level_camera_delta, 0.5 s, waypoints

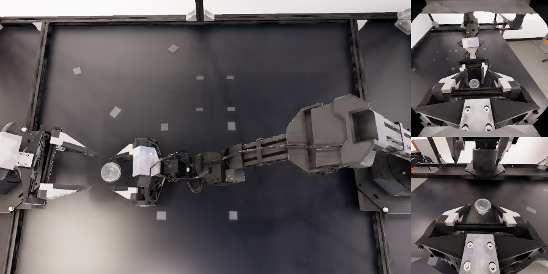R -228 756 125, -95 31 -2, -2 0 100, 60. L -248 648 113, 91 40 -9, -9 0 -100, 60. Camera 787, -2 96 27, 100 2 0

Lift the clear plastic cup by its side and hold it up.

R502515502500500497500 L500500500
